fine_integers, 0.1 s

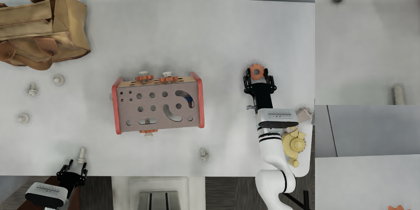R 481 -306 41, 84 -1 -55, -1 -100 0, 48. L 180 270 31, 41 -9 -91, -24 -97 -1, 39. Camera 489 4 858, -13 0 -99, 0 -100 0
48062,-30556,4056,27597,-131,14901,4831,17952,27018,3141,30046,-3610,6590,3912

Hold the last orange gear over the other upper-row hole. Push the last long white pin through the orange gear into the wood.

48063,-30543,4055,27599,-127,14879,4006,18244,26662,2023,29965,-3624,6631,4018
